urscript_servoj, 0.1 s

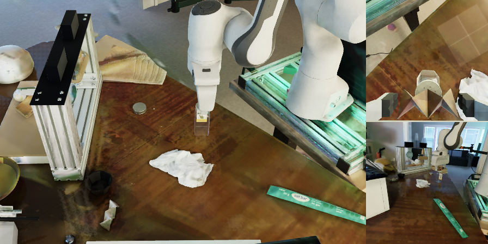R joints -7 -2 -9 -163 -1 161 -120, 348 -96 123, 0 0 -100, 50 87 0, 78. Camera 883 637 855, -40 -63 -67, -84 54 0
servoj([-0.1139, -0.0336, -0.1591, -2.8466, -0.0090, 2.8089, -2.0956])
rq_move(0)

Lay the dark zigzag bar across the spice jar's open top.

servoj([-0.1139, -0.0336, -0.1584, -2.8466, -0.0157, 2.8089, -2.0886])
